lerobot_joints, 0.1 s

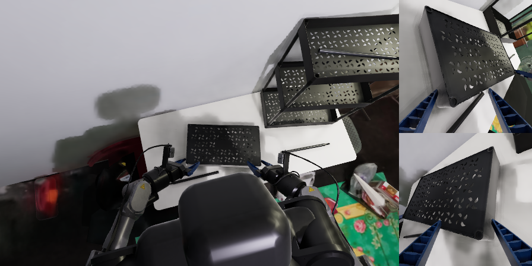R joints 40 -32 1 -106 75 -27 43, 201 -268 73, 69 39 -61, -5 -82 -57, 84. L joints 1 28 -30 -97 -106 -40 -70, 274 11 73, 31 -77 -56, -41 -64 65, 84. Camera 132 5 1160, 23 -6 -97, -24 -97 0
{"right_j1.pos": 40.4, "right_j2.pos": -32.4, "right_j3.pos": 0.8, "right_j4.pos": -105.7, "right_j5.pos": 75.4, "right_j6.pos": -26.9, "right_j7.pos": 42.6, "right_grip.pos": 83, "left_j1.pos": 0.8, "left_j2.pos": 27.6, "left_j3.pos": -29.8, "left_j4.pos": -97.2, "left_j5.pos": -105.9, "left_j6.pos": -40.2, "left_j7.pos": -69.7, "left_grip.pos": 83}

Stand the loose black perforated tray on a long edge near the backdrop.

{"right_j1.pos": 40.9, "right_j2.pos": -33.0, "right_j3.pos": 1.3, "right_j4.pos": -108.1, "right_j5.pos": 76.3, "right_j6.pos": -26.7, "right_j7.pos": 43.1, "right_grip.pos": 81, "left_j1.pos": 2.5, "left_j2.pos": 28.8, "left_j3.pos": -29.0, "left_j4.pos": -99.8, "left_j5.pos": -104.2, "left_j6.pos": -40.0, "left_j7.pos": -68.3, "left_grip.pos": 81}
